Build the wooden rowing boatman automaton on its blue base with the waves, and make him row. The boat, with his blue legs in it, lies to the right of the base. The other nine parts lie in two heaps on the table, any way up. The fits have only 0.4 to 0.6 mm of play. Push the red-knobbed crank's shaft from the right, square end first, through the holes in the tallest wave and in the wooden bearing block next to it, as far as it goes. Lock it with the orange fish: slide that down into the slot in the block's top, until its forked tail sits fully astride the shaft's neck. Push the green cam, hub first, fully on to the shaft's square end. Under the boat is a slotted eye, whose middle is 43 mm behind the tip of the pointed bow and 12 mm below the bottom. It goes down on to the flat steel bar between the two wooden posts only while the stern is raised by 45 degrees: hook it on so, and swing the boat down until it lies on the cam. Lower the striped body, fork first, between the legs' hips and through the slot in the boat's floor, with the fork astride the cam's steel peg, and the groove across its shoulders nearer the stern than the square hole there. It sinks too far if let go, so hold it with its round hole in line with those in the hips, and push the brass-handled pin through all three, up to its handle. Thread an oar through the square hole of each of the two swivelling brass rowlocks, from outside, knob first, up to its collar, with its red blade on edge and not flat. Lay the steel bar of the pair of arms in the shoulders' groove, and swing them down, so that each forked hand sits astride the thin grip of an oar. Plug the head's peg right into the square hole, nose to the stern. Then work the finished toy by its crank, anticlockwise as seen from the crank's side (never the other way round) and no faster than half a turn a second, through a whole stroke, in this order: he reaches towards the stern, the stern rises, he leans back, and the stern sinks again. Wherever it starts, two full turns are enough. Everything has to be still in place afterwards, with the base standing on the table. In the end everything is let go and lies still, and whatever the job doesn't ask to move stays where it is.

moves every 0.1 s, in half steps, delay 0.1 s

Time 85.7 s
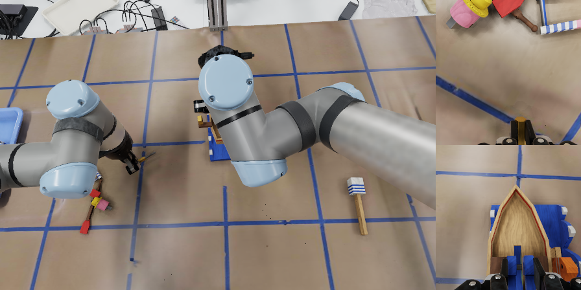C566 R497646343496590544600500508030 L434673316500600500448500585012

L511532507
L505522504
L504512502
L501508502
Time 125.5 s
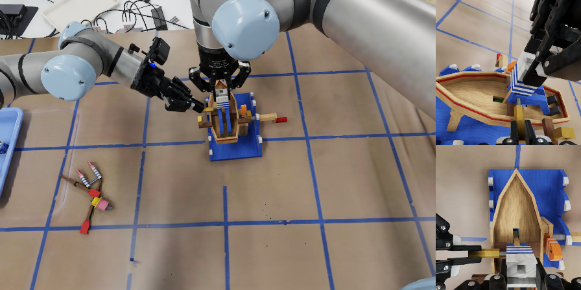C566 R496636345502600491600498508031 L483645343579557479506459409011

L519500500
L516500500
L510500501
L507500500
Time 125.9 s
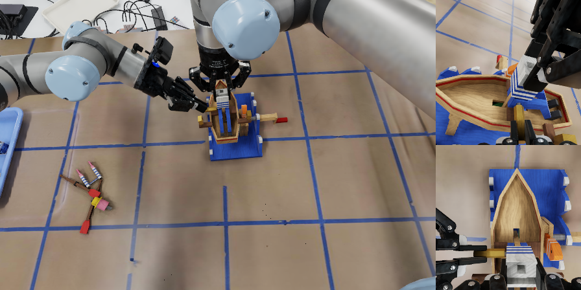C566 R496636345502600491600499508031 L485645343579557479506459409012

L506500499
L504500500
hold
hold
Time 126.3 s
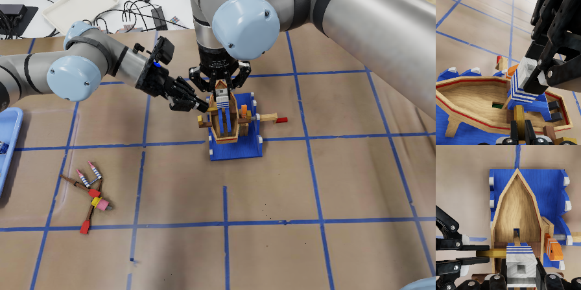C566 R496636345502600491600499508031 L486645343579557479506459409012

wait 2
L502500499500500500514
L502500499500500500511
L502500499500500500511
L500500500502500499511
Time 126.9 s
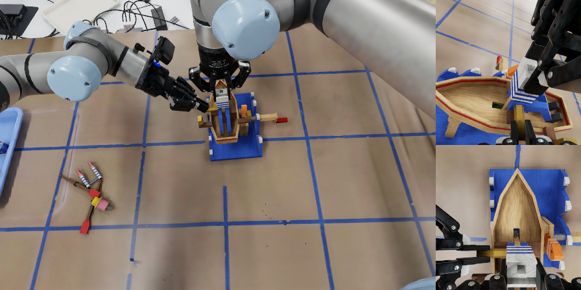C566 R496636345502600491600499508031 L486645343579557479506459409014

L499500498500500500506
hold
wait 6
L478482506
L455468511
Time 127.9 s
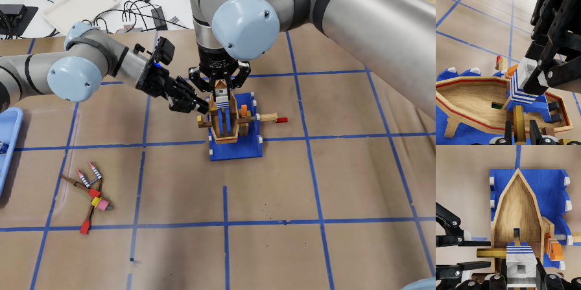C566 R496636344502600491600499508031 L486646343579557479506459409022

L416470500488484512500
L383478485474468523500
L359496464459448537500
L346512446448434546500
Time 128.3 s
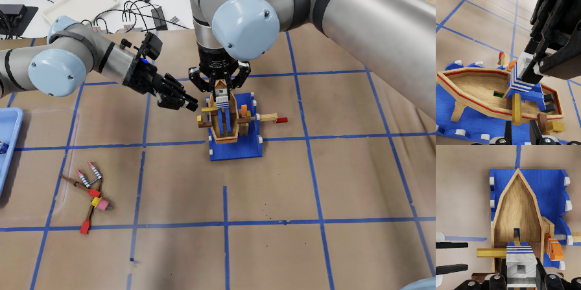C566 R496636344502600491600499508031 L477642343578559481512455411022

L339520439443424549500
L336526434441416550500
L336528431443412549500
L336530431445408548500
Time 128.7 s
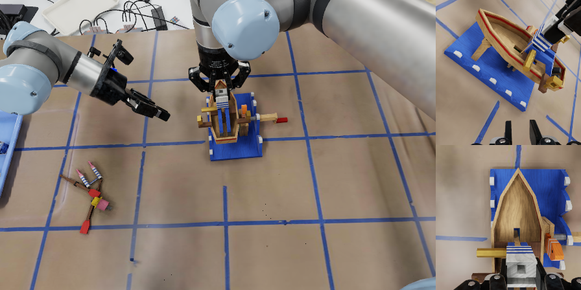C566 R496636344502600491600499508031 L458644336570571488546443432022

L338530430448404546500
L339530432451402546500
L342530432453400542500
L342528432455398541500
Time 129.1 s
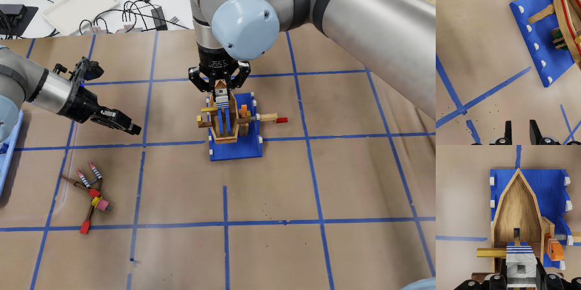C566 R496636344502600491600499508031 L439648327558582496577444470022

L343528434458396539500
L345528433463394539500
L346528435465392538500
L347528434468392536500
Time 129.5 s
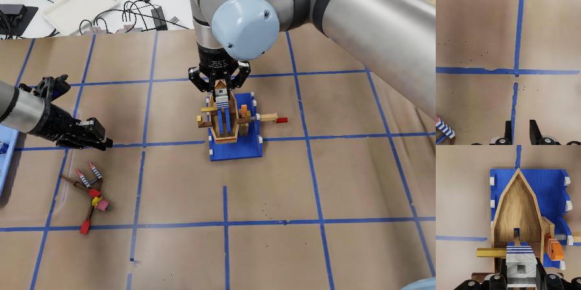C566 R496636344502600491600499508031 L420651319543590502589457515022

L348526435471390534500
L348526435474390534500
L351526436478388532500
L354528437480388533500
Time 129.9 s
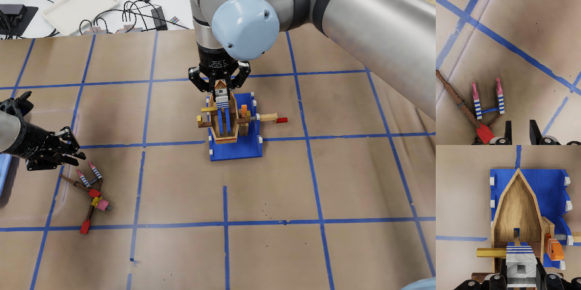C566 R496636344502600491600499508031 L401654312527596506577475559022

L384546451485410525500
L415564465491432520500
L448556480494456513500
L472544489497476507500
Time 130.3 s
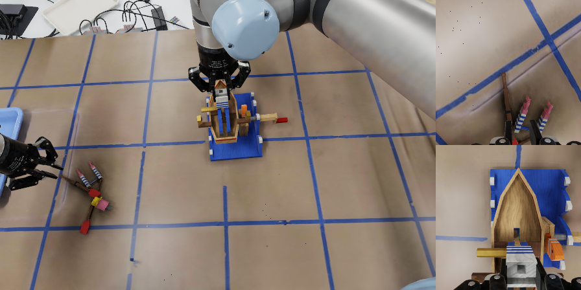C566 R496636344502600491600499508031 L387659305513599507551487585022

L487528494498488504500
L493516497498494501500
L497508499
L500506500
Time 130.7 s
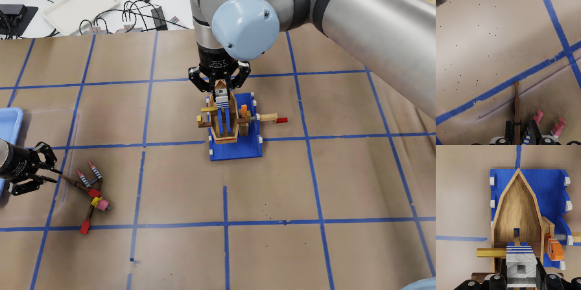C566 R496636344502600491600499508031 L384663304510599507544489589022

hold
hold
hold
hold
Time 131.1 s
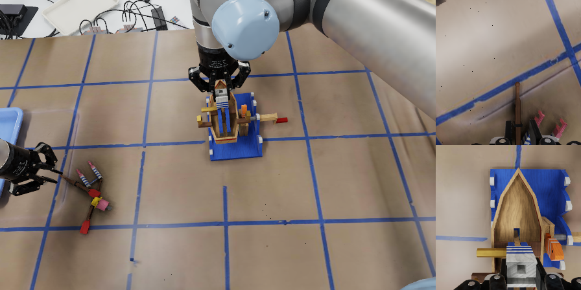C566 R496636344502600491600499508031 L384664304510599507544489589022

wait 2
L503518501
L504540502
L505556504
L506566506
L508564505
L507558503
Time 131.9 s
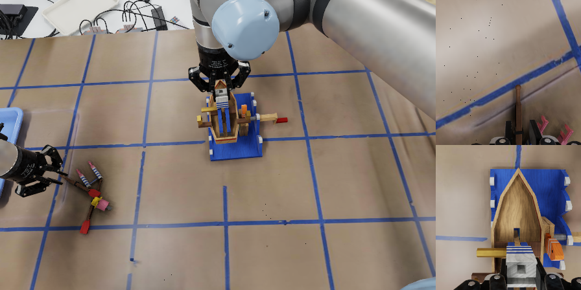C566 R496636344502600491600499508031 L385668305510599507544489589022

L505548501
L504538502
L503526501
L501516502
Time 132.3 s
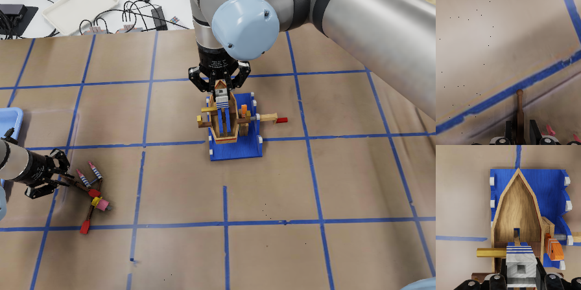C566 R496636344502600491600499508031 L385676305510599507544489589022

L500508500502500499477
L500504500502500499477
L500502500502500499477
hold
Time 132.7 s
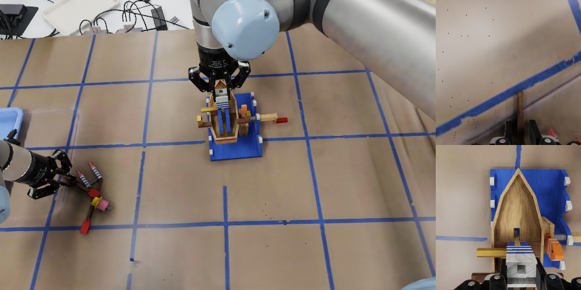C566 R496636344502600491600499508031 L386677305510599507544489589016

L500500500500500500490
L500500500500500500493
L500500500500500500493
L500500500500500500493
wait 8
R500500500500500500514
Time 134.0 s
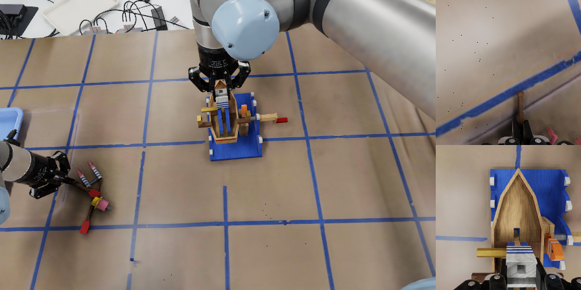C566 R496636344502600491600499508031 L386677305510599508544489589007

R500500500500500500511
R500500500500500500511
R500500500500500500511
R500500500500500500507
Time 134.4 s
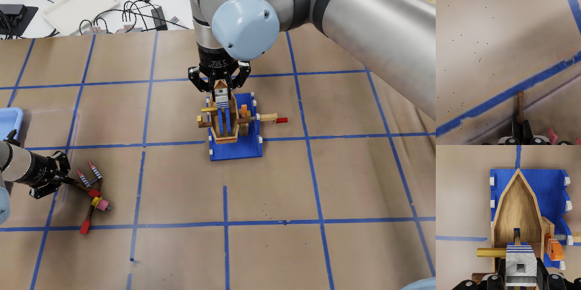C566 R496636344502600491600499508038 L386677305510599508544489589007

hold
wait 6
R499474503 L494488506502502499493
R499446505 L489476513503504498493
R520422471486490516480 L530452533510514497493
